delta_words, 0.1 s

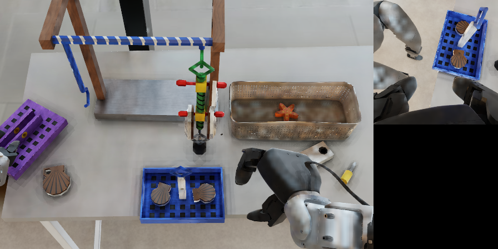R 82 619 270, -56 83 -10, -25 -5 97, 47, tips -23 70 126, -21 125 117, -53 60 57. L -347 652 397, 32 78 53, -85 -1 53, 25, tips 2 66 127, 2 99 131, 42 40 58. Camera 702, -2 83 55, 100 2 0

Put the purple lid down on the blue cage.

R right 0 open 6i500499500m500500500 L right 29 up 36 near 16 cw 5 tipright 1 close 25
